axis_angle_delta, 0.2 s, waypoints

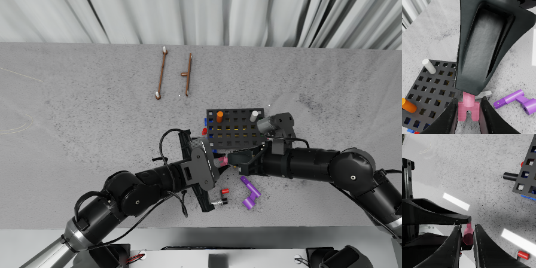R 224 -22 202, 27 76 -59, 40 -65 -65, 9. L 217 8 184, 40 -78 -48, -91 -33 -24, 19. Camera 61 52 740, 37 0 -93, 2 -100 0

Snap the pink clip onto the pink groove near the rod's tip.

right position: -0.2 0.2 -0.4; rotation: 0.06 0.87 0.49 1.1; gripper: 0.0
left position: 0.0 0.0 -0.1; rotation: -0.17 0.48 -0.86 0.1; gripper: 0.0
